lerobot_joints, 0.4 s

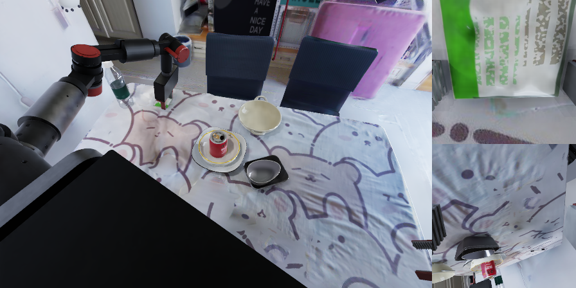R joints 25 80 -81 -78 26 -58 -105, 396 -301 163, -22 57 -79, -96 2 29, 70. L joints 9 54 15 -42 -90 75 -116, 555 617 14, -5 19 -98, 95 30 1, 70. Torso joints 523. Base. Head 34 54. Camera 98 35 665, 48 33 -81, 56 -83 0
{"right_j1.pos": 25.3, "right_j2.pos": 80.0, "right_j3.pos": -81.3, "right_j4.pos": -77.6, "right_j5.pos": 26.2, "right_j6.pos": -57.8, "right_j7.pos": -104.9, "right_grip.pos": 100, "left_j1.pos": 9.4, "left_j2.pos": 53.9, "left_j3.pos": 15.3, "left_j4.pos": -42.1, "left_j5.pos": -89.7, "left_j6.pos": 74.6, "left_j7.pos": -116.2, "left_grip.pos": 100, "t1.pos": 522.5, "forward.pos": 0.0, "left.pos": 0.0, "turn_left.pos": 0.0, "pan.pos": 34.3, "tilt.pos": 54.4}

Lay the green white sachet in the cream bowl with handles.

{"right_j1.pos": 25.3, "right_j2.pos": 80.0, "right_j3.pos": -81.3, "right_j4.pos": -77.6, "right_j5.pos": 26.2, "right_j6.pos": -57.8, "right_j7.pos": -104.9, "right_grip.pos": 100, "left_j1.pos": 9.4, "left_j2.pos": 53.9, "left_j3.pos": 15.3, "left_j4.pos": -42.1, "left_j5.pos": -89.7, "left_j6.pos": 74.6, "left_j7.pos": -116.2, "left_grip.pos": 86, "t1.pos": 522.5, "forward.pos": 0.0, "left.pos": 0.0, "turn_left.pos": 0.0, "pan.pos": 34.3, "tilt.pos": 54.4}
